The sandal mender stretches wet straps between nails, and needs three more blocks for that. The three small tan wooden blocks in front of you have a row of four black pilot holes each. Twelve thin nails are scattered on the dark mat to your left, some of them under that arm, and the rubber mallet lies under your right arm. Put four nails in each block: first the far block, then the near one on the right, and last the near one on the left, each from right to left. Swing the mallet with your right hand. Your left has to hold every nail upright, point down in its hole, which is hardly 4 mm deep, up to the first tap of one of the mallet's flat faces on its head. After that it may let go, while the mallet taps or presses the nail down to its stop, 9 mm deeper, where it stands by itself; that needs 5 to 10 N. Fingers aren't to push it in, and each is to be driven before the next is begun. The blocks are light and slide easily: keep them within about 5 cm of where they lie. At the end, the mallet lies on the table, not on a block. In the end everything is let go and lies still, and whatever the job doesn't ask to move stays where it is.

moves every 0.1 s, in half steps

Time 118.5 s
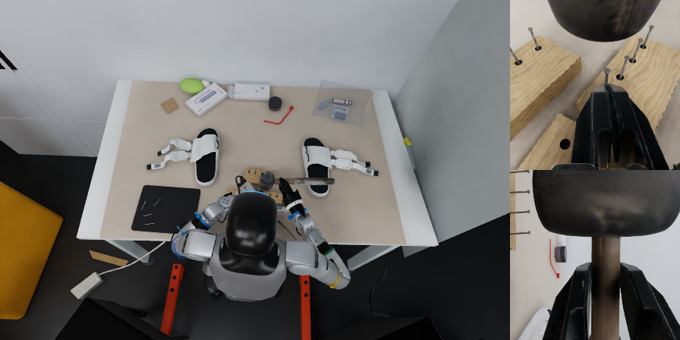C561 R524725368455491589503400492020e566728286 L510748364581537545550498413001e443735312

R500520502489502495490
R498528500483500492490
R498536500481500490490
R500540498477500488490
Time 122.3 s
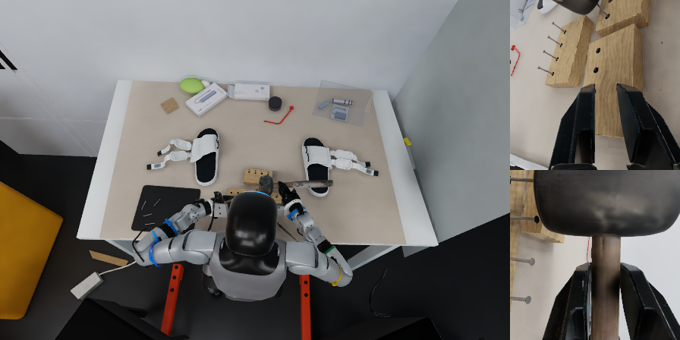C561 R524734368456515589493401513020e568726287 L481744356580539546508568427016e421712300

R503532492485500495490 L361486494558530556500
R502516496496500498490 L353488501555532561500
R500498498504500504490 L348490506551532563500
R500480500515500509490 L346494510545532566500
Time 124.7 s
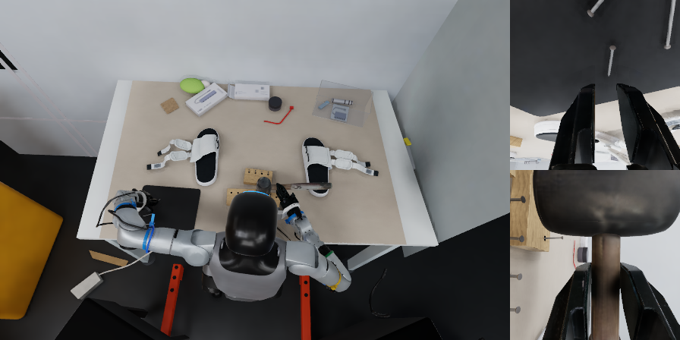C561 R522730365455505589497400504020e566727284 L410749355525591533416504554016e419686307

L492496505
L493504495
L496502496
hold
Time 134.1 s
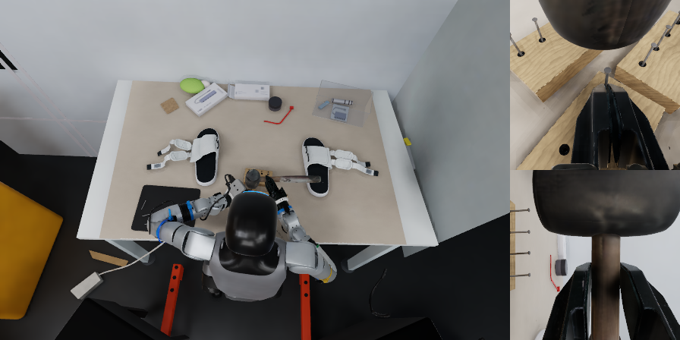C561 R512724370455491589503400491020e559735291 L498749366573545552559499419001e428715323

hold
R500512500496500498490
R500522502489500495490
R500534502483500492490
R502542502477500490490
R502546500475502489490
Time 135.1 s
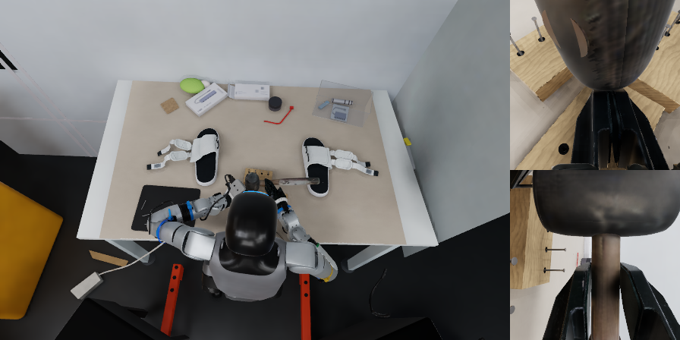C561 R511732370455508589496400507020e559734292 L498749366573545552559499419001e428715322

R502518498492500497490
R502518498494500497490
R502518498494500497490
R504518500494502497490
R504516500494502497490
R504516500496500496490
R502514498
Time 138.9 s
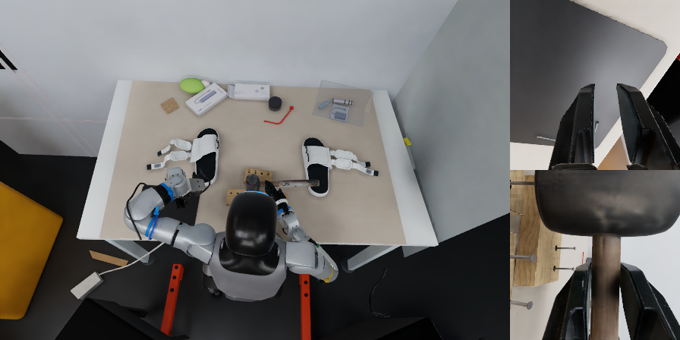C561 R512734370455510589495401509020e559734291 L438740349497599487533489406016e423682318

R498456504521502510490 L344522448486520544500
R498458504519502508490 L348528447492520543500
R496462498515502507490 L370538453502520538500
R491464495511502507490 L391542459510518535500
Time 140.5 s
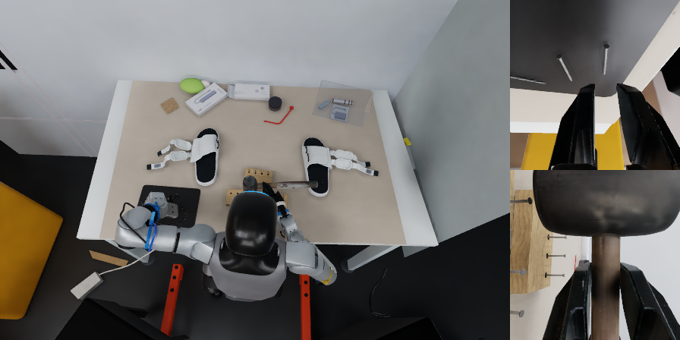C561 R509731367455506589497400505020e558735289 L405749338461592496515502401016e421679306

R502494502
hold
hold
hold
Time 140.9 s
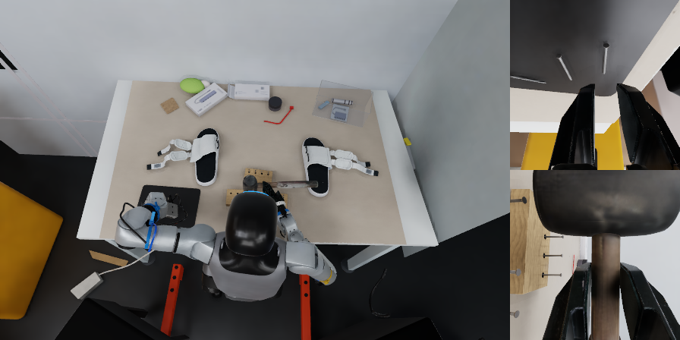C561 R509730367455505589497400504020e558735289 L405749338460592496515502401016e421679306

L500510498
L498518498
L500528498500498502500
L500532498
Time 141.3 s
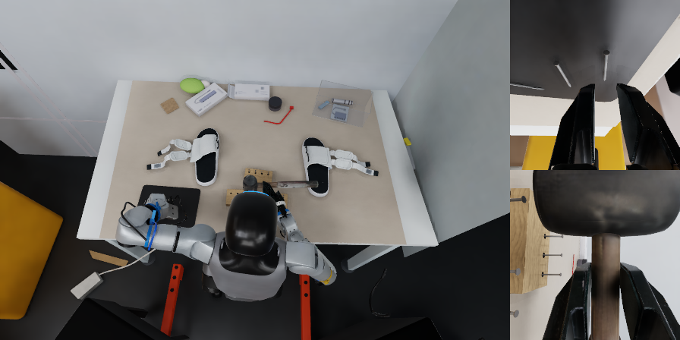C561 R509730367456505589497400504020e558735289 L405752337459591496515502401016e421680308

L502528498
L500522498
L500518498
L500514498
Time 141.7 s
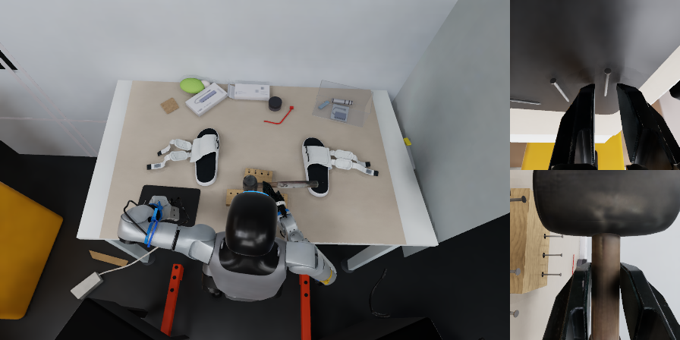C561 R509730367456505589497400504020e558735289 L404756337459591496515502401016e421682310

L502508498
L502504498
L504504498
L504504498
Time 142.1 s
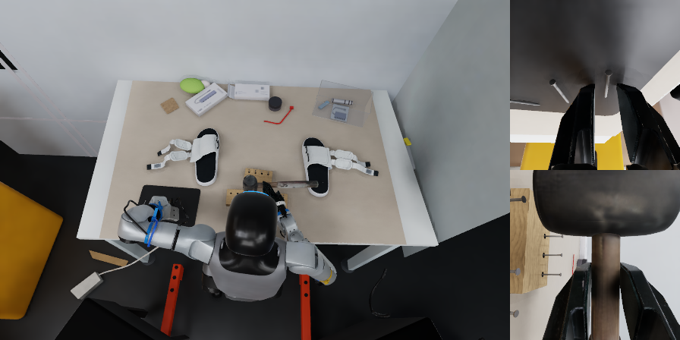C561 R509730367456505589497400504020e558735289 L404756337459591496516503401016e421682311

L504504498
L504504498
L504504498
L504504498
L504504498
L504504498
L504504498
L504504498
L504504498
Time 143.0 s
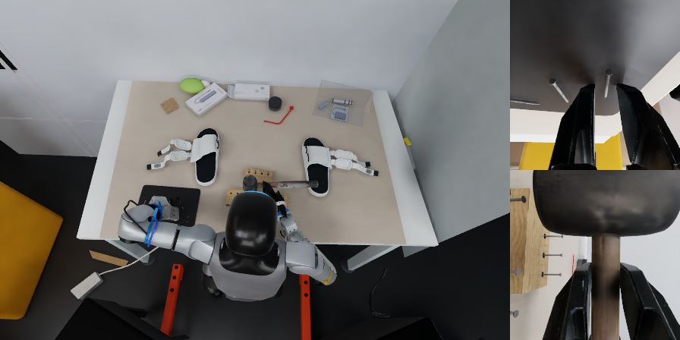C561 R509730367456505589497400504020e558735289 L404756337459591496516503401016e421682311

R498496500502500500490 L504504500498502498484
R498490500504500502490 L504504498498502498484
R496478502508500503490 L504502502500502498494
R494470503513498507490 L504502500
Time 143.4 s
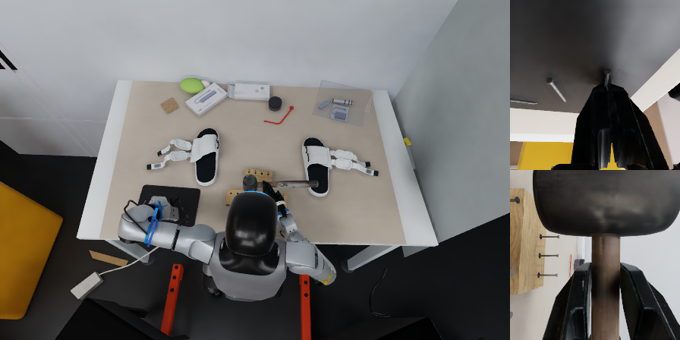C561 R509728367456502590498400501020e558735290 L404756337458591495517503401001e421682311

R490464505521498510490 L508488503498508502500
R489466507523500510490 L511472507499514506500
R485476510519500508490 L527446525499522512500
R481486510515500505490 L537426546504524516500
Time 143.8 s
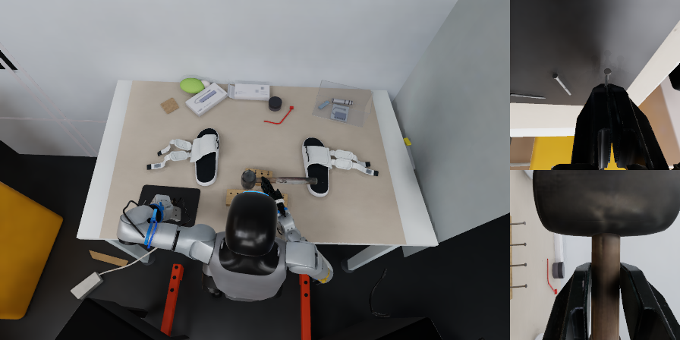C561 R508722368456488589504401489020e556736291 L407752338456590497508500400001e421681310

R483496508508498503490 L572424571507524507500
R486500505 L595426583508520501500
R492504503 L617440586509514491500
R494502501 L625450584510508483500
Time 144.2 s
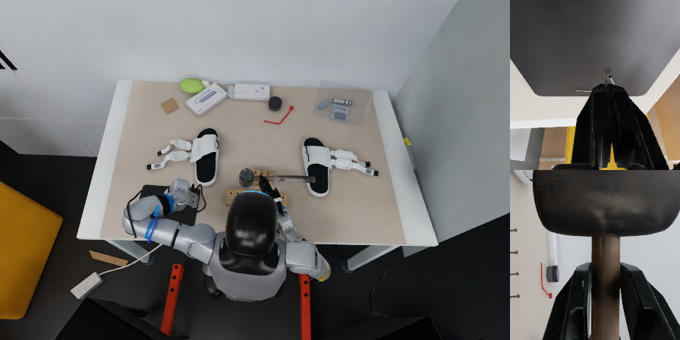C561 R506721369456485589505401486020e554737292 L426742351458591503495502400001e422684318

R494504501 L632462573511500471500
R494504501 L633470565512494463500
R496504500 L642480552511486451500
L649486543512480440500
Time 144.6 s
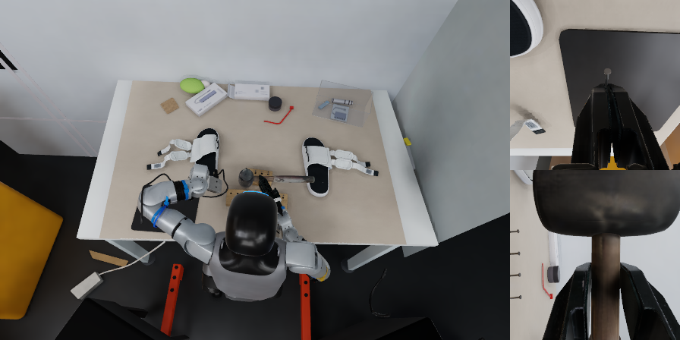C561 R506722369456485589505401486020e554737293 L450739361480598507498506400001e429689331

L646492531515474430500
L639494524518472426500e523554526
L622492518520468424500e513574505
L612490513522470423500
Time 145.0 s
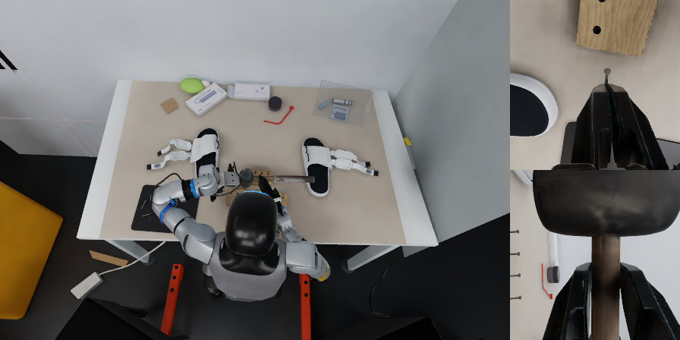C561 R506722369456485589505401486020e554737293 L472743363520597511518508402001e433702335

L592488513524468421500
R496500498 L584482517530468420500
R494500497 L573476523534468420500
R496500498 L561476528536466424500
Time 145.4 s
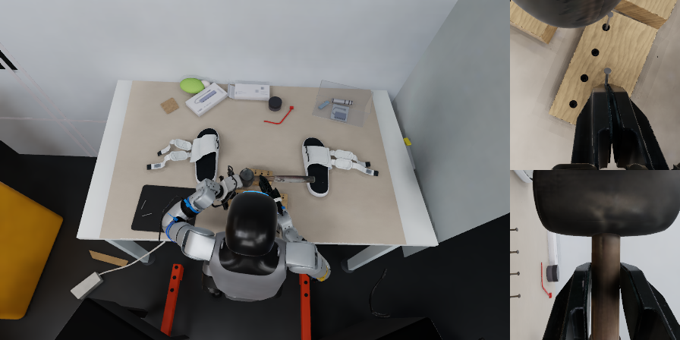C561 R506722369456485589505401486020e554737293 L486746361558577526541500409001e437724324

L541474530537468434500
L525476532534470444500
R504498502 L513476529530480461500
R504498502 L510480523523486471500e513516454
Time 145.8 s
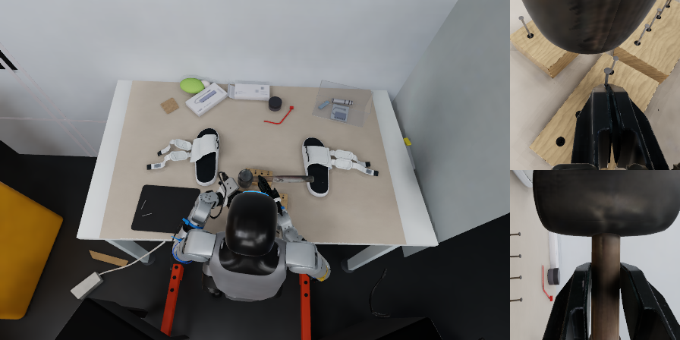C561 R505722369455486588505401486020e554737293 L490746364572552547556497417001e443736307

L504490516517494486500
L509500505507500491500
L506498501506502495500
L508496499
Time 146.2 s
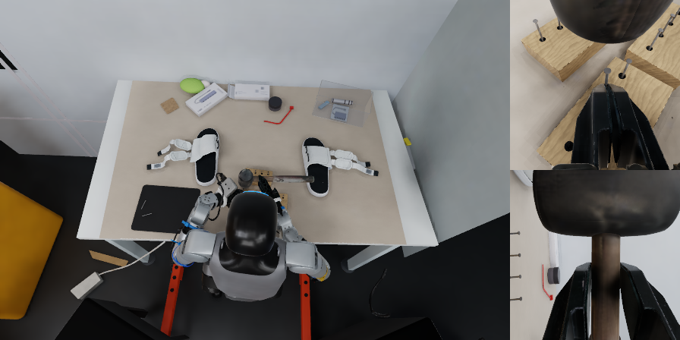C561 R505722369455486588505401486020e554737293 L490747365572547551558498419001e443736304

L508492497
L508490499
L506490497
L506490497
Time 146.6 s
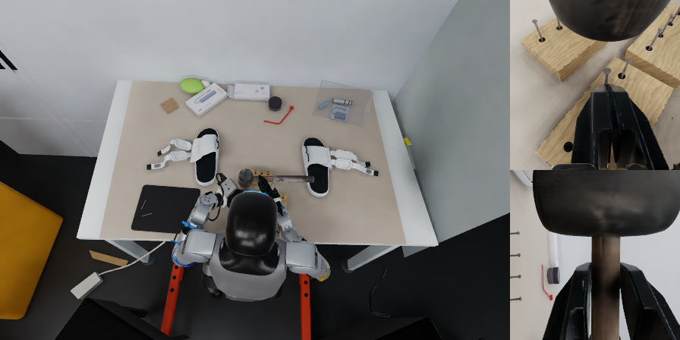C561 R505722369455485588505401486020e554737293 L490747365573546551558498419001e443736304

L506492497
L506494499
L504496500
hold
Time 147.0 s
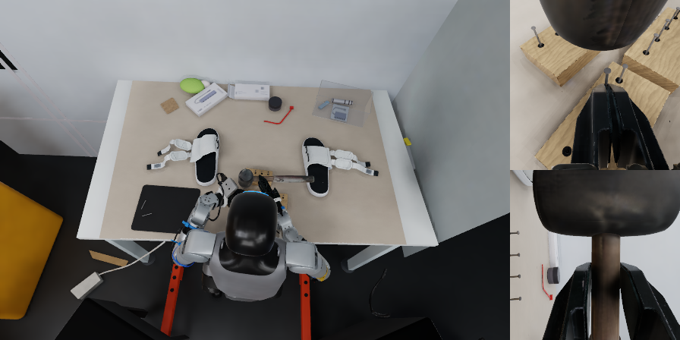C561 R505722369455485588505401486020e554737293 L491746365573545551557499418001e443736304

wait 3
R498504500498500498490 L500504500
R498506500 L500508498
R498510498496500496490 L500512500
R496510498494500497490 L498516500
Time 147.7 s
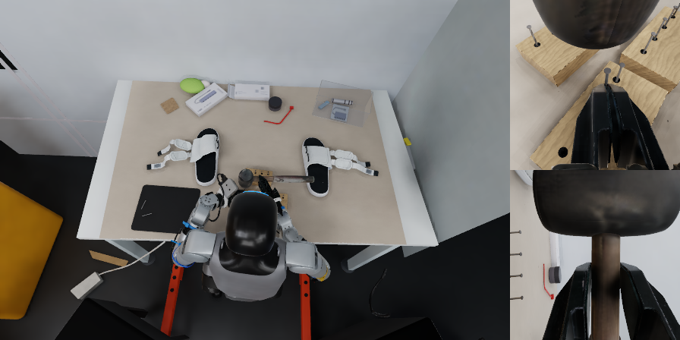C561 R505723369456487589505401488020e554737293 L492747365574545550557498418001e443737304

R496512498494500497490 L496514502
R496510498494500497490 L496514502
R498508498 L496512502
R498506498 L496510502
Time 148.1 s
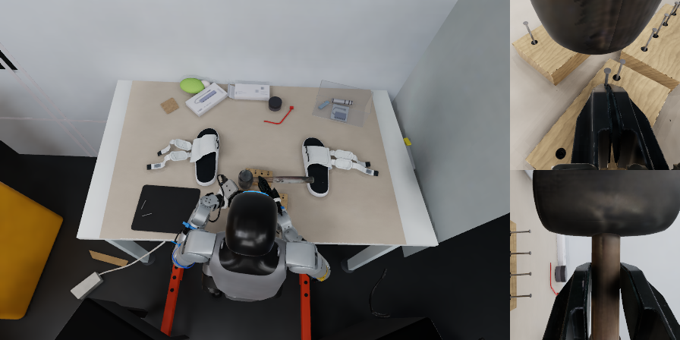C561 R505724369456490589503400491020e554737293 L492748365575544550556498417001e443737303

L496510502
L494510501
L494510501
L494508501
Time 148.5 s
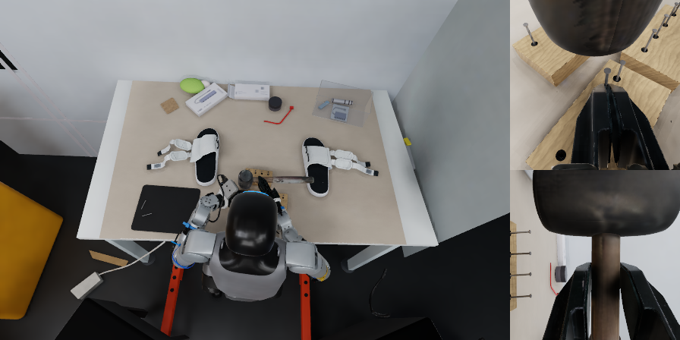C561 R505724369455490589503400491020e554737293 L492748365575543550556499417001e443737303

L494508501
L494508501
L494508501
L496508500
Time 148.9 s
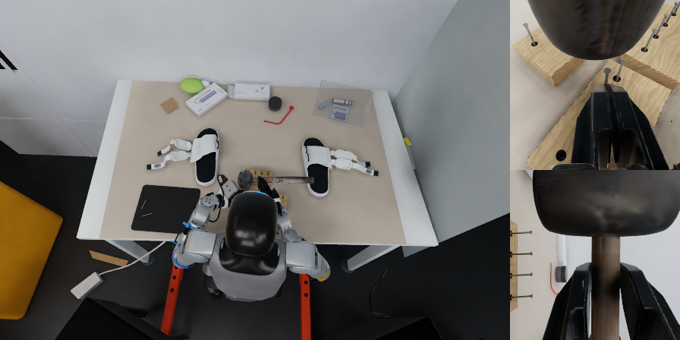C561 R505724369455491589503400491020e554737293 L492748365575543550556499417001e443737303

L496508500
L496506500
L496506500
L496506500
L496506500
L496506500
L496504500
L496504500
L496504500
L496506500
L496506500
L496504500
L496500500
L496496500
L492496501
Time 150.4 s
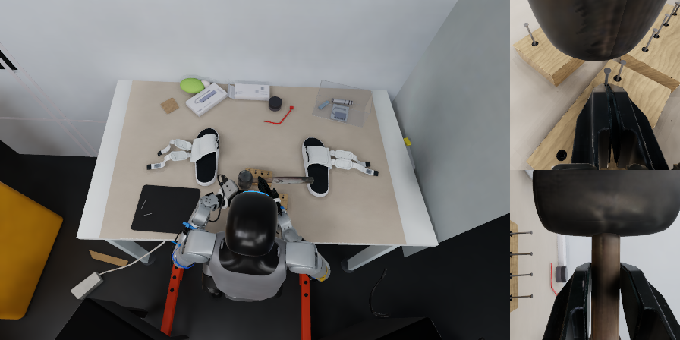C561 R505724369455491589503400491020e554737293 L491748365574545550557499418001e443737303

L490494501
L494494501
L500494500
L502496500
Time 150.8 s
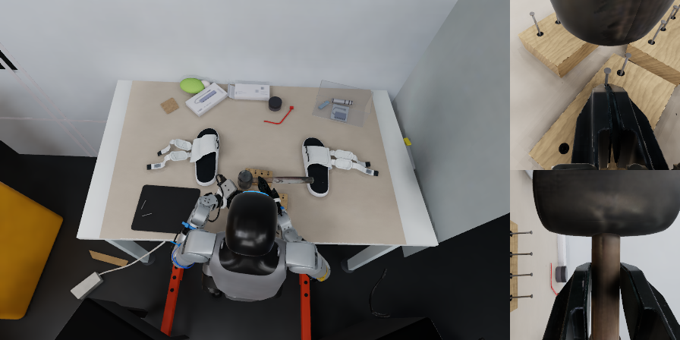C561 R505724369455491589503400491020e554737293 L490749365573546551558499418001e443736303

L504500500
L504500500
L504502498
hold
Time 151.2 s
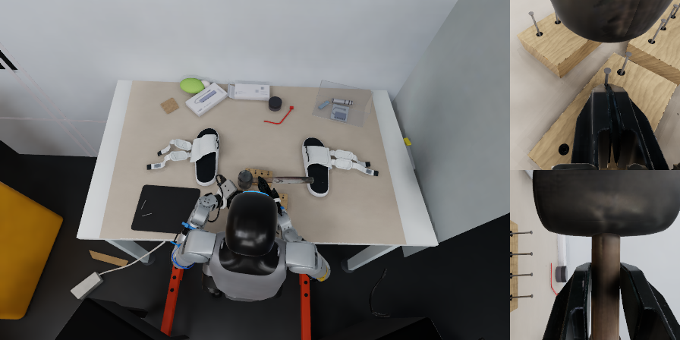C561 R505724369455491589503400491020e554737293 L490749365573545551557499418001e443736302

hold
hold
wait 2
R500510500496500496490
R498520502489500495490
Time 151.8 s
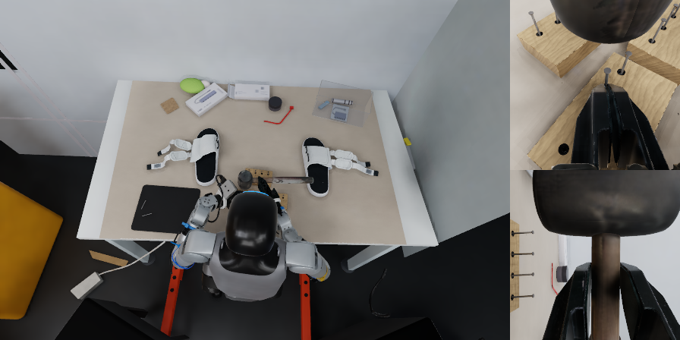C561 R505725369455492589502400493020e554737293 L490750365573545551557499418001e443736302

R498532502483500492490
R500538502479500490490
R500540500477500488490
R500542498477500488490
